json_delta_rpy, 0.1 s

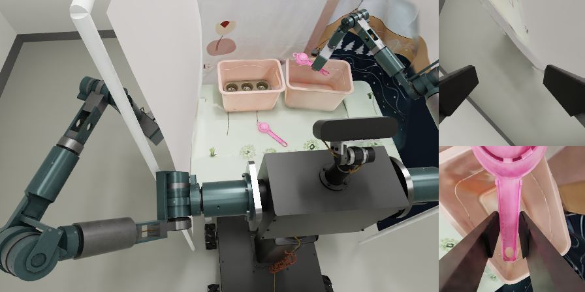R 688 -231 234, 24 5 -97, 77 -62 16, 22. L 258 488 413, 29 0 -96, -67 -71 -21, 80. Camera -241 294 1157, 50 -4 -87, -7 -100 0

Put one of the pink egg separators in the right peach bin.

{"right": {"position": {"x": 2.7, "y": -1.0, "z": -7.4}, "rotation": {"roll": -0.5, "pitch": 0.0, "yaw": 1.0}, "grip": 0.00}}
